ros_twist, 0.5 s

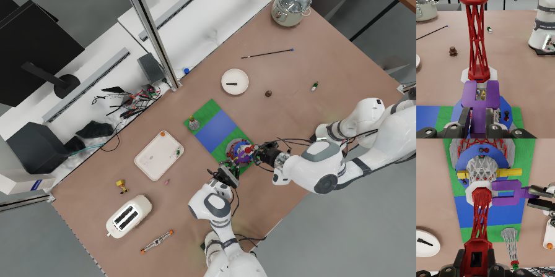R 307 -1 383, 50 -1 -87, 2 100 0, 25. L 304 97 261, 2 -87 -49, -100 -1 -1, 17. Camera 409 205 1181, 10 -9 -99, -68 -74 0

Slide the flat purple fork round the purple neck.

right_twist: {linear: {x: 0.000, y: 0.000, z: 0.000}, angular: {x: 0.00, y: 0.00, z: 0.00}}
right_gripper: {position: 0.000}
left_twist: {linear: {x: 0.000, y: -0.013, z: -0.001}, angular: {x: 0.00, y: 0.00, z: 0.00}}
left_gripper: {position: 0.000}
